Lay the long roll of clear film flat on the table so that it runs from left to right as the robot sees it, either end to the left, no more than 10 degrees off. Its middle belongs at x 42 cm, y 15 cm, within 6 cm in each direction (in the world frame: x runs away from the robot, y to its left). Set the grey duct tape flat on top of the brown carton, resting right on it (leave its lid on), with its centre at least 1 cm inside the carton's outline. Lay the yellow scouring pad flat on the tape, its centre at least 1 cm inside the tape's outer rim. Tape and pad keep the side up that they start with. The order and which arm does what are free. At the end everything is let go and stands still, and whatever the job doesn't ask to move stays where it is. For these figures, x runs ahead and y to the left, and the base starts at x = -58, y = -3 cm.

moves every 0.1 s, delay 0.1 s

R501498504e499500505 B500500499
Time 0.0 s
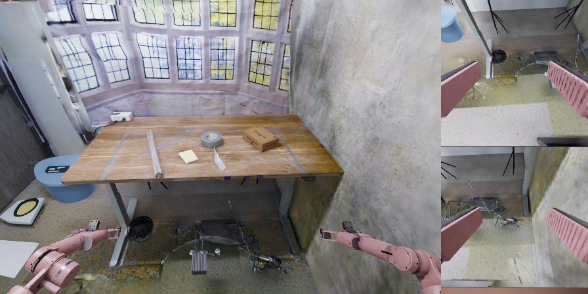C534 R611688379499570572600502500082e614629254 L388688381500568573600500499082e383628255 E500534

R503494514499503500500e494500517
R507487529498506499500e489499534
R510477540497508498500e484495548
R514467545497511498500e480490557
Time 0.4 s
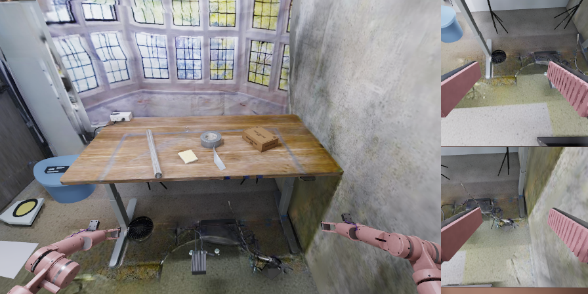C534 R615685387505571570600499494082e611628264 L388688381500569573600500499082e383628255 E500534

R516458546497514499500e478483562
R516453542497516501500e476476563
R514448535497517502500e476471559
R511449525497516503500e478468552
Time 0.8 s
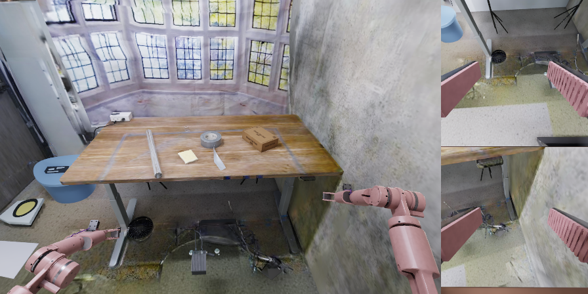C534 R623667404521575563596497472082e603621288 L388688381500569573600500499082e383628255 E500534

R508454517498514504500e481469542
R504465510498512503500e485474530
R501478505499507502500e491483518
R498491502e497493507
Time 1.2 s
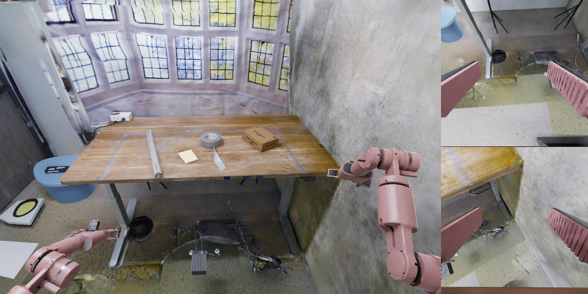C534 R627650411530577556588499453082e595610304 L388688381500569573600500499082e383629255 E500534

R497500500
R498502500
R498501500
R498501499
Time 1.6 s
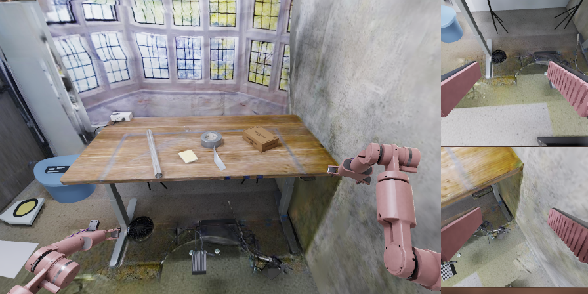C534 R627648411530577555588499453082e594608306 L388688381500569573600500499082e382629255 E500534

R498501499
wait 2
B504503505
B508506511
B512508516
B515511519
B516511520
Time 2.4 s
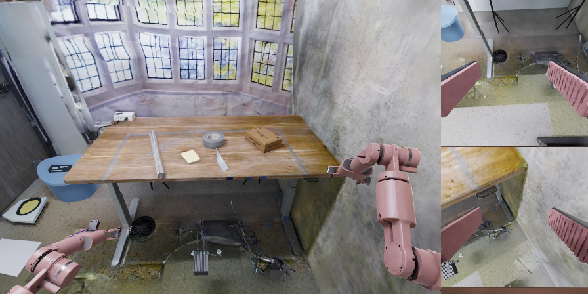C534 R626649412530578555588499453082e594608306 L387688381500569573600500500082e382628255 E500534

B516512521
B516511521
B516511521
B516511521
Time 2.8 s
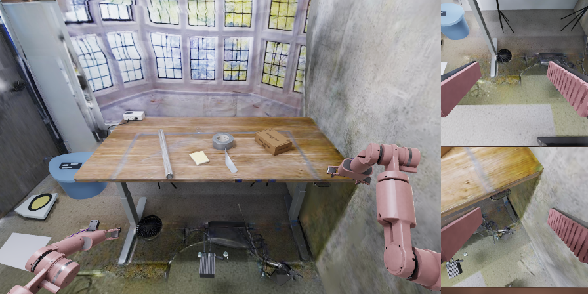C533 R624648414530578556588499453082e593608308 L386688382499569573600500500082e381628256 E500534

B516511521
B516512521
B516512521
B515512521
